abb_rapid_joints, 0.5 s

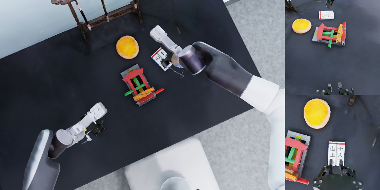R joints 72 29 -84 -66 101 56 -26, 576 -127 78, 34 16 -93, 40 -91 -1, 19. L joints -81 64 101 -96 -48 30 -39, 427 215 101, 18 -47 -86, -93 -37 0, 20. Camera 332 64 1274, 11 -4 -99, -34 -94 0
T_ROB_R: MoveAbsJ [72.4,29.5,-83.6,-66.3,100.8,55.8,-26.0], vmax, fine, tool0;
T_ROB_R: g_MoveTo 19.1;
T_ROB_L: MoveAbsJ [-80.5,64.1,101.1,-96.4,-47.7,30.5,-38.7], vmax, fine, tool0;
T_ROB_L: g_MoveTo 20.4;

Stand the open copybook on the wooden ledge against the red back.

T_ROB_R: MoveAbsJ [73.6,29.4,-85.3,-65.7,101.7,55.1,-25.7], vmax, fine, tool0;
T_ROB_R: g_MoveTo 20.1;
T_ROB_L: g_MoveTo 20.3;
